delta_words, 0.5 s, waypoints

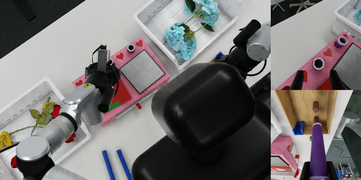R 306 1177 263, -31 90 -29, 68 0 -73, 28. L -110 1186 316, 12 72 68, 99 -7 -11, 48. Camera 1354, 0 98 19, 100 0 0

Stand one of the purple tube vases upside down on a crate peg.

R right 0 close 28 L right 6 down 15 tipnear 1 cw 2 tipleft 4 open 1
